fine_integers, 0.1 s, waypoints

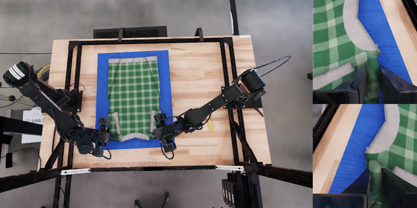R -209 -17 110, -18 66 -73, 96 28 1, 12. L -217 183 106, -10 -67 -73, -98 18 -3, 12. Camera -273 -29 1014, 24 0 -97, -2 -100 -1
-20906,-1717,10993,-14876,-19873,-5980,1174,-21654,18295,10622,15878,-19375,6581,1183

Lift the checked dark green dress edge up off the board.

-15353,-1738,18192,-15438,-17630,-7107,0,-16134,18670,17905,16366,-17012,7734,0
